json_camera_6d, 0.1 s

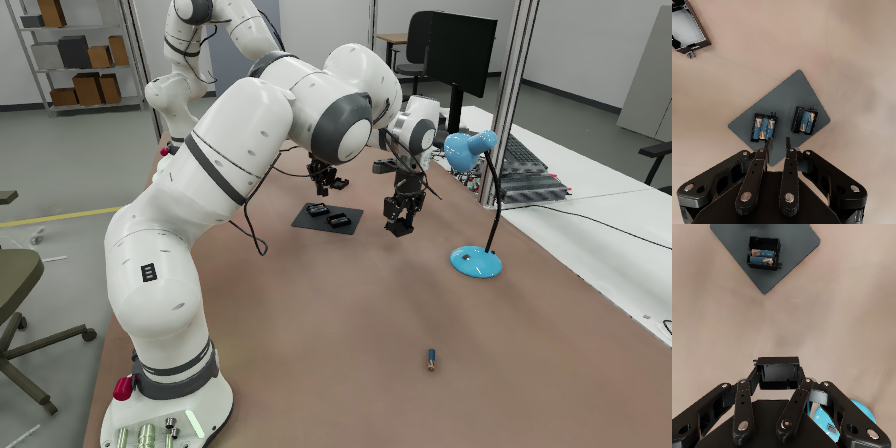R 182 5 1140, -10 89 45, 79 -21 58, 64. L -44 -106 1319, 5 94 34, 61 24 -76, 25. Camera 694, 0 -85 -53
{"right": {"position": [0.182, 0.005, 1.140], "rotation": [-0.606, -0.414, 0.679, 0.789, -0.209, 0.578], "gripper": 0.064}, "left": {"position": [-0.044, -0.106, 1.319], "rotation": [0.790, -0.246, 0.562, 0.611, 0.236, -0.756], "gripper": 0.025}}

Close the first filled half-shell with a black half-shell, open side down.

{"right": {"position": [0.139, -0.012, 1.115], "rotation": [-0.358, -0.617, 0.700, 0.865, 0.063, 0.498], "gripper": 0.024}, "left": {"position": [-0.036, -0.130, 1.300], "rotation": [0.658, -0.153, 0.737, 0.742, -0.029, -0.669], "gripper": 0.066}}
